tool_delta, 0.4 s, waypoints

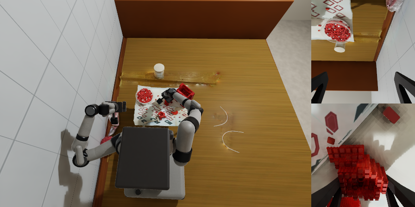R 89 1294 701, 8 100 5, -60 0 80, 55. L -273 964 483, 2 83 55, -100 1 2, 90. Camera 1315, -2 89 46, 100 2 0

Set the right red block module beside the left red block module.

R503484470500500500459 L500500500500500500499
